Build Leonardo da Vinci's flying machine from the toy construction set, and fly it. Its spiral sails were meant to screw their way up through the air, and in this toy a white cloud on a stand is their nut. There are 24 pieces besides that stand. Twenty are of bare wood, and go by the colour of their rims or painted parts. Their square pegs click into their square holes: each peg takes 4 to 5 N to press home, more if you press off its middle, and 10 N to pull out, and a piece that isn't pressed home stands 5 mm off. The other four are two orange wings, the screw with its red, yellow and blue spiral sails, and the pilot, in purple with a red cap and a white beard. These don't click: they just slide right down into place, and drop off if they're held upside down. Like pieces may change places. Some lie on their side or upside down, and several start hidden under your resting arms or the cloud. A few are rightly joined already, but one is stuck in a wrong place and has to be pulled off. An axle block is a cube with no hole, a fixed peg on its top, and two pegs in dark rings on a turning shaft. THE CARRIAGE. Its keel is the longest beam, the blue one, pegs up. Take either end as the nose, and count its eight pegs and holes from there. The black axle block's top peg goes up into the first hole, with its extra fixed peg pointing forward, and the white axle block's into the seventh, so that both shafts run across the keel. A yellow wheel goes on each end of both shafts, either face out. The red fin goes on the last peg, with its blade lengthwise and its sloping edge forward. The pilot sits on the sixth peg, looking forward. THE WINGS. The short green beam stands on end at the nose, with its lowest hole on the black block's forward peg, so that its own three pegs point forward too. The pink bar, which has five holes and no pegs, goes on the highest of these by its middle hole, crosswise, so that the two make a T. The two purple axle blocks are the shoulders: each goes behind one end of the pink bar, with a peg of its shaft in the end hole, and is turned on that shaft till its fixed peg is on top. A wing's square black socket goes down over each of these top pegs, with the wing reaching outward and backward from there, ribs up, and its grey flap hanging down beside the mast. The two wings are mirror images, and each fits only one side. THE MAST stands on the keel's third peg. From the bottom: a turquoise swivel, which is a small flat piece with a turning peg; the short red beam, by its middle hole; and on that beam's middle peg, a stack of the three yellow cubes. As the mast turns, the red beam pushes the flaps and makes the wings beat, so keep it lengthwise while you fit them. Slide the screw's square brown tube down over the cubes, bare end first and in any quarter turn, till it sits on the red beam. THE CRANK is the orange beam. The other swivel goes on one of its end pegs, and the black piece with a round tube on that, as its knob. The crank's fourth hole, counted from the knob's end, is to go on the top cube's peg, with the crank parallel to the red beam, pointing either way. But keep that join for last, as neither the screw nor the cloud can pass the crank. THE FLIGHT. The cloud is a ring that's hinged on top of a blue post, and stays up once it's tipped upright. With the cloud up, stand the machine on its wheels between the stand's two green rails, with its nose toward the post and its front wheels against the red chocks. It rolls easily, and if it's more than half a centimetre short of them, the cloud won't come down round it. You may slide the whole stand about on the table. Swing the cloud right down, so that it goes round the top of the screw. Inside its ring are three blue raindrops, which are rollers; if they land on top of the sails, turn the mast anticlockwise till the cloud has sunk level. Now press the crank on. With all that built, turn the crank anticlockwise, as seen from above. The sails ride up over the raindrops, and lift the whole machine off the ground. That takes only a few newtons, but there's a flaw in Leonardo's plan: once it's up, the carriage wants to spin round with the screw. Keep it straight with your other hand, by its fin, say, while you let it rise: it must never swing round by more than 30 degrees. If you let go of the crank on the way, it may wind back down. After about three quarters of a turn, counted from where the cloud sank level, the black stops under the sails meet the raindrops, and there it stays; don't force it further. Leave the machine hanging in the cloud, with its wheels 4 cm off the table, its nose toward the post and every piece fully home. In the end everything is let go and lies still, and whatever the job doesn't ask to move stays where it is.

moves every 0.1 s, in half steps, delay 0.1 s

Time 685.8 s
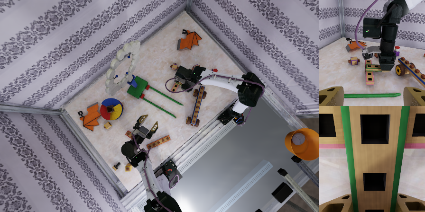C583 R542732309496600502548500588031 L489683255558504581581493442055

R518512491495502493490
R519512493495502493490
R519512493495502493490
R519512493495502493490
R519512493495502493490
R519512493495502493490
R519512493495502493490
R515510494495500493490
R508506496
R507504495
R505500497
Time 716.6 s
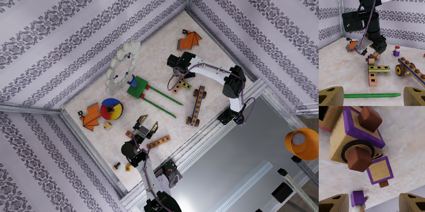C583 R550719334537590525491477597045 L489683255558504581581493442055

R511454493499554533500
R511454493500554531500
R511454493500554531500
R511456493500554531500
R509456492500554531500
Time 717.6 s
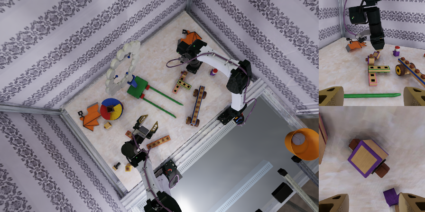C583 R557719337528596505554480582045 L489683255558504581581493442055

R501456490499542526500
R501456490499534523500
R499454492502524520500
R495456488501512517500
R492456485501506514500
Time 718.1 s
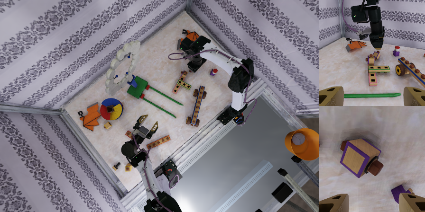C583 R558719338524597500568483572045 L489683255558504581581493442055

R492458485501504514500
R493456486501504514500
R493456486501502514500
R493456486501502514500
R493458486503502513500
R495456488503502513500
R495456488503502513500
R495456488501502514500
R493456486501502514500
R495456488503502513500
R495456488503502513500
R495456488503502513500
R495458488503502513500
R495458488503502513500
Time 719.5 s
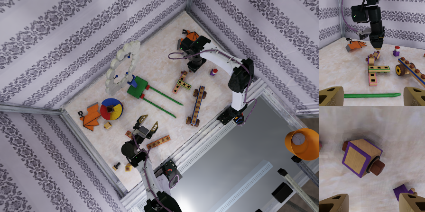C583 R558719337523597500569484571045 L489683255558504581581493442055

R493462489501500511500
R496470489499500510500
R495474491501500508500
R495474491501500508500
R496472492501500508500
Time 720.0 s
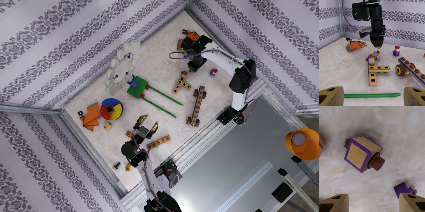C583 R558717337522598500569485570045 L489683255558504581581493442055

R496474492501500508500
R496474492501500508500
R496474492501500508500
R500474494500516513500
R505474497497530516500
R512478502497544516500
R515482504496550517500
R513486503494552516500
R510486501494552516500
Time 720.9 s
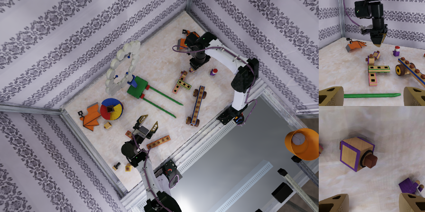C583 R560716339515599495583490555045 L489683255558504581581493442055

R508488499494552516500
R510490498494552516500
R510490498493554515500
R507492501493554515500
R505494504494554516500
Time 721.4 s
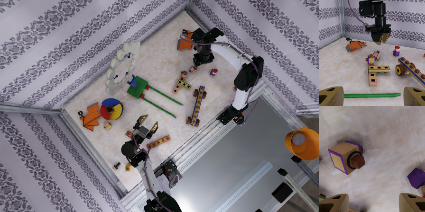C583 R563716340507599488597496526045 L489683255558504581581493442055

R505496504493554515500
R503496505494554516500
R501494508494554516500
R501496508493554518500
R501496511493552518500
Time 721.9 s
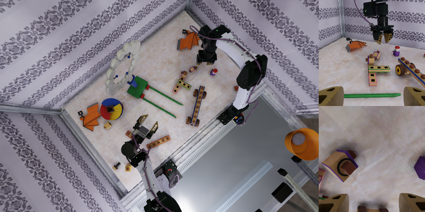C583 R566717341498598481600501493045 L489683255558504581581493442055

R501496511494552516500
R498496512494552516500
R498496512494552516500
R497496513493552518500
R498496514493554518500
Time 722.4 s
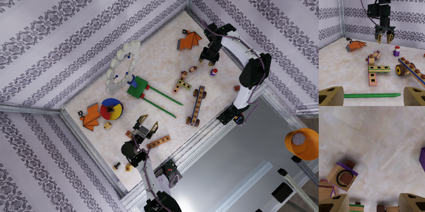C583 R569718343486596477591503458045 L489683255558504581581493442055

R498496514491554516500
R497498513491552516500
R494498513490552518500
R495500512490552518500
R494500513489552517500
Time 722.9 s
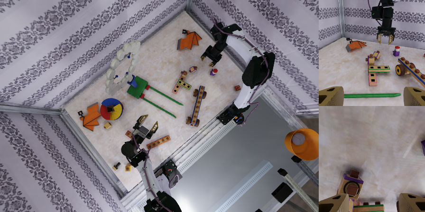C583 R572720345475594476574502433045 L489683255558504581581493442055

R493500515489550517500
R491502514489548517500
R489500509491536516500
R486502507493532515500
R484502507496528515500
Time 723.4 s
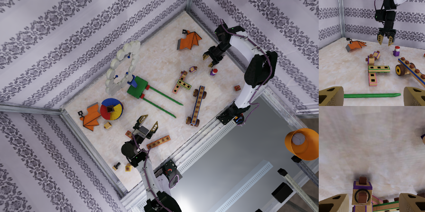C583 R573723346465590476553498415045 L489683255558504581581493442055

R483504504494526513500
R485498506498520512500
R488492508501512511500
R489490507504508511500
R491490505504504511500
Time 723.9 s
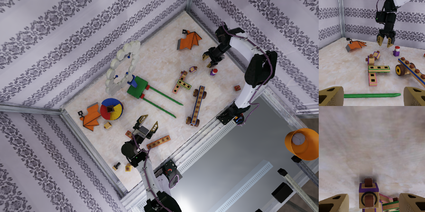C583 R572724346460588476542495410045 L489683255558504581581493442055

R492490504504504508500
R492490504504502508500
R492490504504502508500
R492490504504502508500
R493490502504502508500
R492490504504502508500
R492490504504502508500
R492490504504502508500
R492490504504502508500
R492490504504502508500
R493490502505502507500
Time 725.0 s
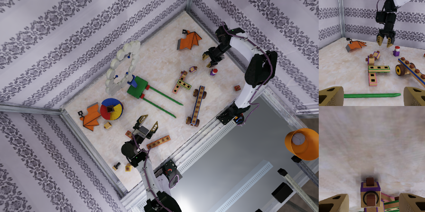C583 R571724347458588477541496409045 L489683255558504581581493442055

R496492502503502505500
R497494500
hold
hold
hold
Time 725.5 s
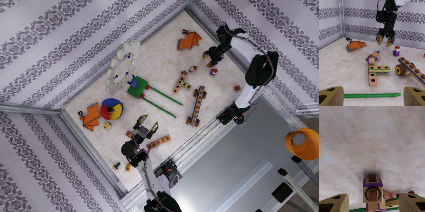C583 R571723347456587478541498409045 L489683255558504581581493442055

R488490493
R476480488500502506500
R464470483501502508500
R459466481501502508500
R457478480499500507500
R461492481
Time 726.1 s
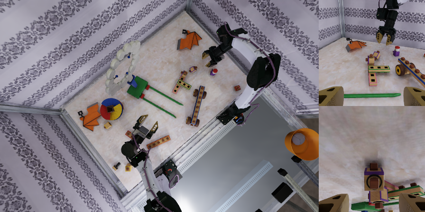C583 R568719346453586481538500407045 L489683255558504581581493442055

R469502484
R475506489
R480502493
R484502494
R488502495
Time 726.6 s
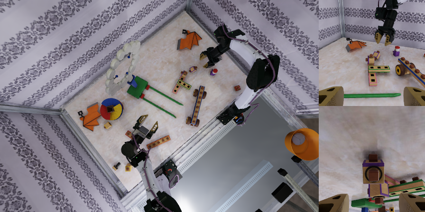C583 R565719344451585480537499407045 L489683255558504581581493442055

R488502495
R487500494
R487500494
R487500494
R487500494
R487502494
R491500495
R494502498
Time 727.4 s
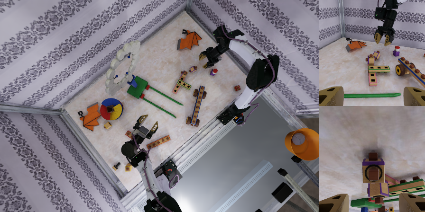C583 R563719343452585480538500407045 L489683255558504581581493442055

hold
hold
R491516495500498503500
R485528493
R482532493
R480530496
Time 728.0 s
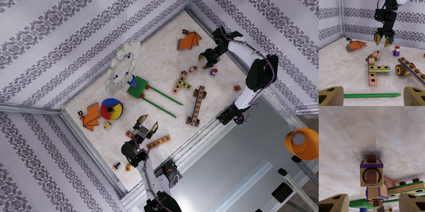C583 R562721342451585479538499408045 L489683255558504581581493442055

R482528500
R484528500
R487526500
R490522499
R491524498
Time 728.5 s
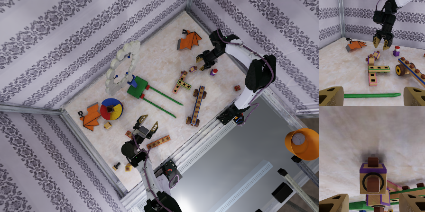C583 R560724342450585481539502408045 L489683255558504581581493442055

R490526497
R488530495
R491526495
R494524498
R498522499493500499500
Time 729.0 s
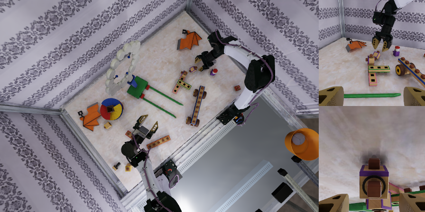C583 R558725341450585481539502408045 L489683255558504581581493442055

R498520499493500499500
R500520497494500498500
R500522497494500498500
R501522498494500498500
R501522498494500498500
R501522498494500498500
R501522498494500498500
R501522498494500498500
R501522498494500498500
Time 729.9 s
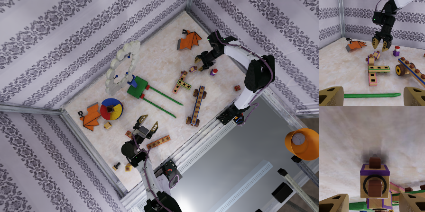C583 R558726341450584481538502408045 L489683255558504581581493442055

R500518500
R500508500
hold
hold
hold
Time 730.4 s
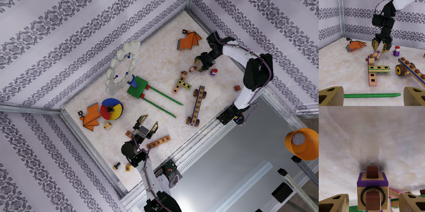C583 R558728341450584479538499408045 L489683255558504581581493442055

R499498502500500500460
R499498502500500500460
R499498502500500500476
R499498502500500500488
R499498502500500500488
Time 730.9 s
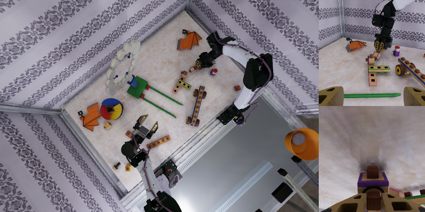C583 R558728341450584479538500408013 L489683255558504581581493442055

R499498502500500500488
R500480503
R500460503
R498436499510488501490
R498420490518476500490
R495410481527464499490
R495398475535456498490
R496394476539454497490
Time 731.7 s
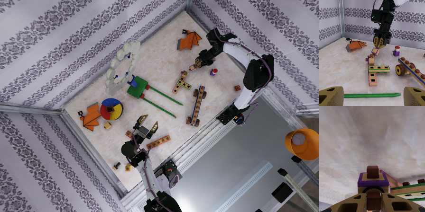C583 R556720341451585479546505411013 L489683255558504581581493442055

R499396476539452497490
R501404474538452495490
R502410470538452495490
R500414466538450495490
R498414465538450495490
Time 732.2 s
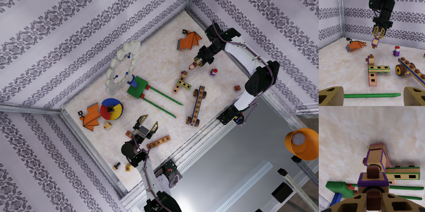C583 R552706338455588483568521429013 L489683255558504581581493442055

R496416465538450495490
R494418464538450495490
R494424461538450495490
R492426462538448498490
R492432460538448498490
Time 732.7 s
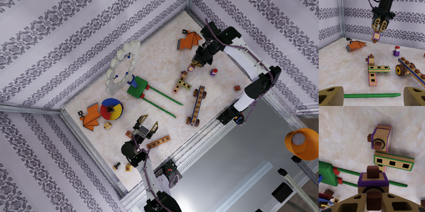C583 R546695332460591486585530456013 L489683255558504581581493442055

R489434460537448500490
R488440458537448500490
R487444460538448501490
R487454460538450501490
R484458460537450502490
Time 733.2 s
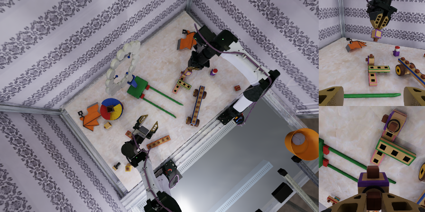C583 R539689322464593487593535492013 L489683255558504582581493442055

R481464463539450504490
R479470466539450507490
R479478469540450508490
R478488474542450509490
R477504478542450509490
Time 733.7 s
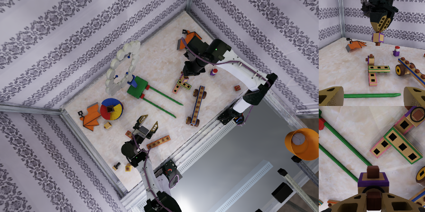C583 R533689313468594487592534521013 L489683255558504582581493442055

R473512482542450512490
R472520490544450513490
R471520494547450516490
R469522500547450519490
R467524501549450520490
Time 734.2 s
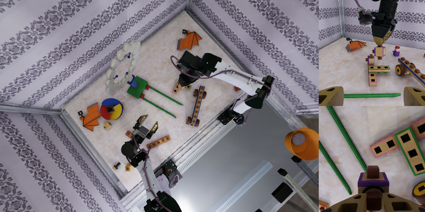C583 R530699305471595490581530551013 L489683255558504582581493442055

R468528507549450520490
R468528510549454520490
R470508517543464520490
R471500522540470521490
R472492524539472522490
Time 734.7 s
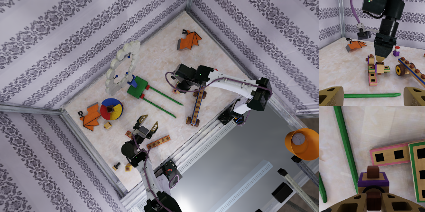C583 R527712301471595496563523574013 L489683255558504582581493442055

R478496520536474520490
R482490519533478517490
R480484520528484516490
R482480521526488516490
R483482520524490515490
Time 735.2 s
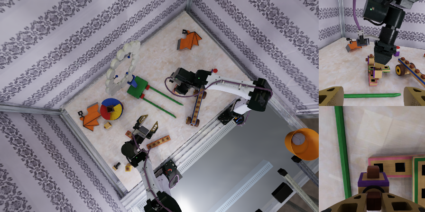C583 R526718301468595500553518583013 L489683255558504582581493442055

R486484517522490514490
R486484517520492514490
R487486518520494514490
R487482518518494513490
R487478518518496513490
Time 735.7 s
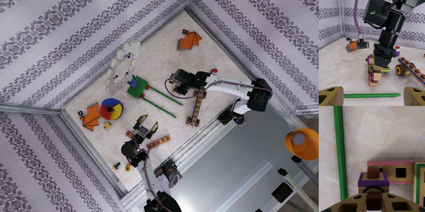C583 R525720301466594502550516585013 L489683255558504582581493442055

R490476518517496511490
R491476516515496510490
R493476515516496509490
R493476515516496509490
R493476515516496509490
R494476516516496509490
R494476516516496509490
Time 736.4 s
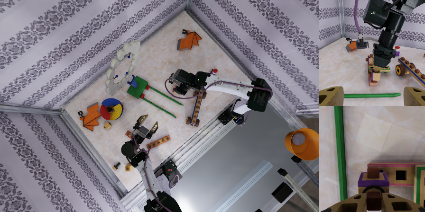C583 R525720302465594503550516585013 L489683255558504582581493442055

R494476513514498509490
R494476513514498509490
R494476510511498509490
R494478510511498509490
R494476510511498509490
R495476509511498509490
R495476509511498509490
R495476509511498509490
R494476510511498509490
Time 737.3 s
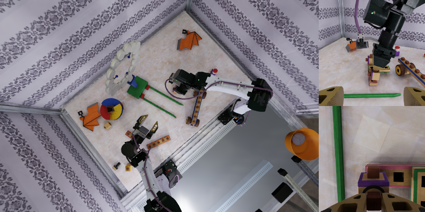C583 R525720302465593504550515586013 L489683255558504582581493442055

R494476510511498509490
R494476510511498509490
R494478510511498509490
R494478510509498508490
R494478508509498508490
R494482508508498506490
R494482508508498506490
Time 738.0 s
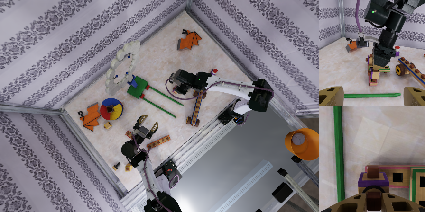C583 R525720303464593505549514586013 L489683255558504582581493442055

R494482508508498506490
R494482508508498506490
R494482508508498506490
R495486506506500505490
R497492503
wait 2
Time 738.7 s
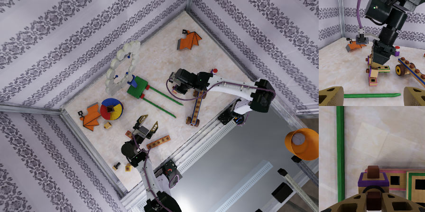C583 R524717303461592508548513587013 L489683255558504582581493442055

hold
R498508499
R495512496
R495512496
R497510497
R499508502
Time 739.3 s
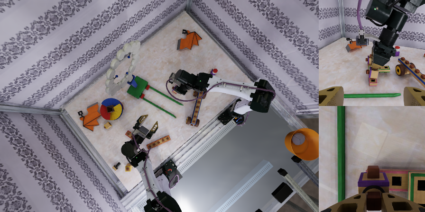C583 R524718303461592508547512587013 L489683255558504582581493442055

R499508502
R500506500
R500508500
R500508500
R500508500
R500508500
R500508500
R500508500
R500508500
R500506500
R500506500
R500508500
R500508500
R500506500
R500506500
R500506500
R500506500
R500506500
R500506500
R501506498
R500506500
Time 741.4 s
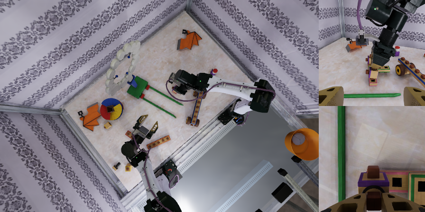C583 R523718303460591509548512587013 L489683255558504582581493442055

R500506500
R500506500
R500506500
R500504500
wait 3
R500506500
R500508500
R503510500500500497490
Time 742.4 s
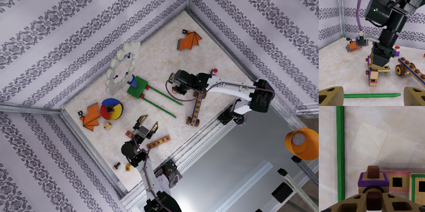C583 R523719303461592508548512587013 L489683255558504582581493442055

R503512500
R504514498498500496490
R507514498
R507512498498500496490
R507510498
